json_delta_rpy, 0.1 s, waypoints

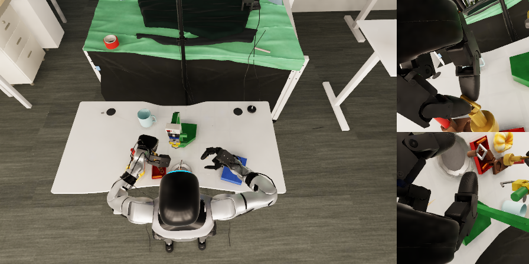R 243 -93 181, -27 89 -36, 96 29 0, 35, tips 2 60 132, 0 105 127, -44 44 62. L 321 157 159, 9 19 -98, -90 44 0, 3, tips 19 -77 125, 18 -83 128, -33 -36 59. Camera -162 -46 1157, 50 -2 -86, -5 -100 0

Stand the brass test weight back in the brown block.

{"right": {"position": {"x": 0.1, "y": -0.2, "z": -0.1}, "rotation": {"roll": -0.1, "pitch": -0.3, "yaw": -0.9}, "grip": 0.41, "thumb": {"thumb_x": 0.1, "thumb_y": 0.4, "thumb_z": -0.1}, "index": {"index_x": 0.2, "index_y": -0.8, "index_z": -0.1}}, "left": {"position": {"x": 13.7, "y": 19.8, "z": -8.7}, "rotation": {"roll": -0.3, "pitch": 0.0, "yaw": 3.1}, "grip": 0.00}}
